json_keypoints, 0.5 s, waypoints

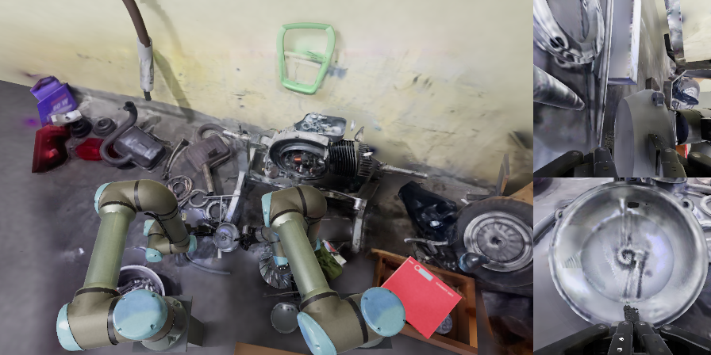R 435 130 15, 9 70 -70, 99 -13 0, 0. L 456 252 70, 6 -92 -38, -7 -38 92, 36. Camera -114 -8 1547, 52 -1 -85, -1 -100 0
{"right": {"points": [424.6, 45.6, 99.1, 425.4, 131.4, 14.6, 445.6, 128.8, 14.6]}, "left": {"points": [448.5, 363.0, 115.2, 454.0, 241.4, 95.6, 457.7, 263.0, 43.7]}}

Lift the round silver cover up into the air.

{"right": {"points": [424.8, 45.6, 99.1, 425.4, 131.4, 14.6, 445.3, 128.9, 14.6]}, "left": {"points": [450.7, 365.5, 96.9, 453.1, 242.4, 93.4, 458.0, 256.6, 39.8]}}
